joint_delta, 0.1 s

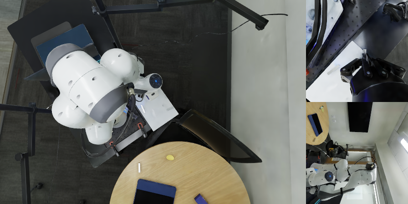R joints 65 5 36 -171 44 161 14, -64 231 23, -24 -21 -95, -67 75 1, 10. Camera 162 189 1067, -10 6 -99, 57 82 -1

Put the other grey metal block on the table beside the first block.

R496471499495490476516490
